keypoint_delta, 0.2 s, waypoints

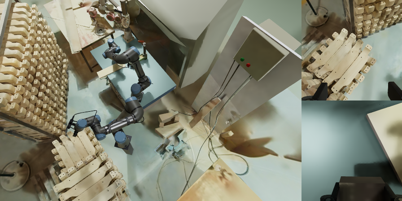R -487 2055 1533, 0 100 0, 5 0 -100, 60. L -689 1689 436, -48 87 8, 25 4 97, 88. Camera 2233, 0 92 40, 100 0 0

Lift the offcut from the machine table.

R498484492502499460498499541
